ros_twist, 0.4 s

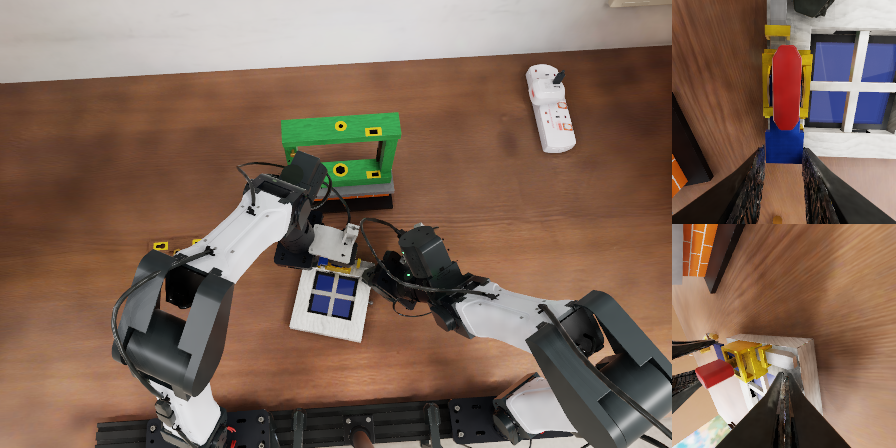R 258 -36 34, 35 58 -74, -36 -65 -68, 0. L 300 70 51, -3 -17 -98, -97 25 -1, 29. Camera 27 34 909, 36 -2 -93, -6 -100 -1

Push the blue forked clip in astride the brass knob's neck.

right_twist: {linear: {x: 0.000, y: 0.000, z: 0.000}, angular: {x: 0.00, y: 0.00, z: -0.01}}
right_gripper: {position: 0.000}
left_twist: {linear: {x: -0.006, y: -0.024, z: -0.002}, angular: {x: -0.02, y: -0.01, z: -0.01}}
left_gripper: {position: 0.026}
